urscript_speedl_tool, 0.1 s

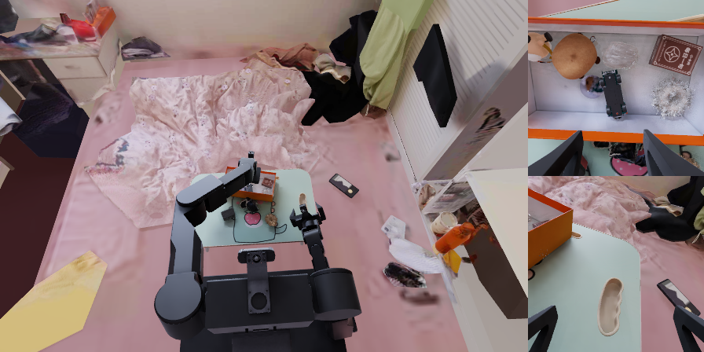R 174 1203 606, -8 34 94, 94 -29 18, 99. L -76 1187 737, -1 99 15, 99 2 -10, 48. Camera 1304, -1 84 54, 100 1 0

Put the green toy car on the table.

speedl(in_tool([0.000, 0.000, 0.000, 0.00, 0.00, 0.00]), a=5) # right
rq_move(2) # right
speedl(in_tool([0.003, -0.003, 0.031, 0.01, 0.00, -0.03]), a=5) # left
rq_move(131) # left
